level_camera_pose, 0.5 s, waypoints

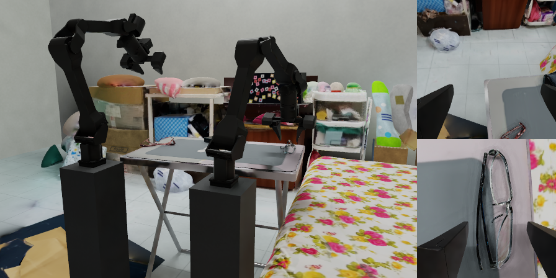R 297 244 1204, 11 95 28, 91 1 -42, 57. L -231 2 1361, 33 62 71, 91 -1 -42, 86. Camera 294, 0 20 98, 100 0 0
R574561551511595528591501458057 L442500590533562571591499458086

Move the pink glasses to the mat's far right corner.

R589540516525594523565501424058
